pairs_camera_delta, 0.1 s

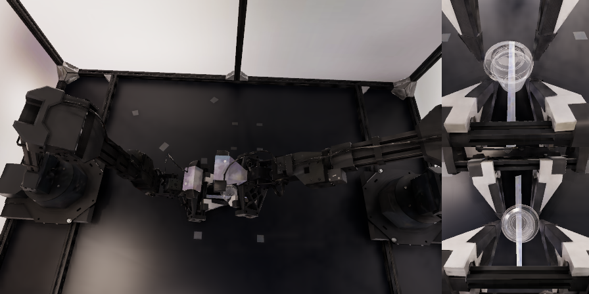R 27 118 740, -46 35 82, 7 -90 42, 45. L 17 140 783, 90 22 37, -5 91 -42, 32. Camera 782, 0 -43 -91

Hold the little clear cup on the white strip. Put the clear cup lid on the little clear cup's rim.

R: position x=+5 y=+4 z=+4 rotation rx=-0.5 ry=-0.3 rz=+0.2 grip=-4 | L: position x=+0 y=+0 z=+0 grip=-3
